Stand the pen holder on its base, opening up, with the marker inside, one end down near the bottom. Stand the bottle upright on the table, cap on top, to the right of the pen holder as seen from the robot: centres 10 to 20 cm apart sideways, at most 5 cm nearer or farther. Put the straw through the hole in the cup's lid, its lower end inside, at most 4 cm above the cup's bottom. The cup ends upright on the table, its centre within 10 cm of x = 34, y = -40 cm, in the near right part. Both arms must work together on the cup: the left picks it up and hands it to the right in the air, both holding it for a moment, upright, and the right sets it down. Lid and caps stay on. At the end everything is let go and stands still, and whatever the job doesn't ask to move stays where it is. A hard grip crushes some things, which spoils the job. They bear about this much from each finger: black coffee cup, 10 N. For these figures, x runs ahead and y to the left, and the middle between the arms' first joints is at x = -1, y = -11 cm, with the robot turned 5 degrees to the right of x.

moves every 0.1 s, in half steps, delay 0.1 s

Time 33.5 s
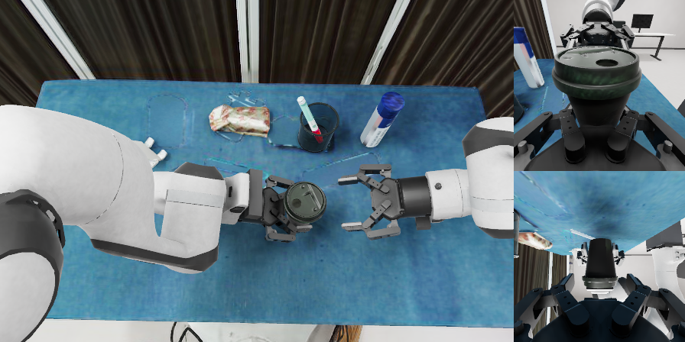C567 R539674305406534501499499400085e588559231 L530689305594534498498500400060e439565260

R438522499
R441522499
R453518500
R462516500
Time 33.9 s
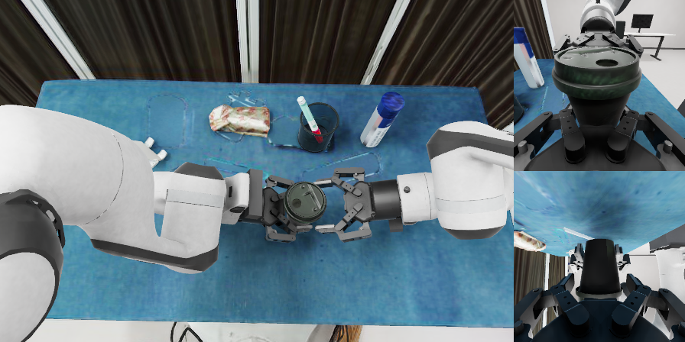C567 R527678305406534500499499400085e586560234 L530689305594534498498500400060e439565260

R475510501
R480508501
R492504500501500501487
R497502500501500501487
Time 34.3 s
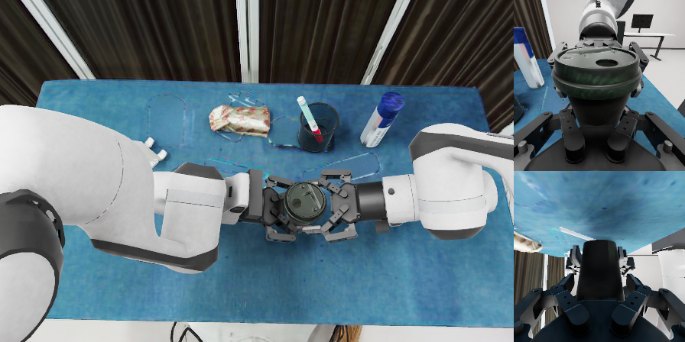C567 R523680305406534501499500400082e585561235 L530689305594534498498500400060e439565260

R500500500500500500490
hold
hold
R500496497
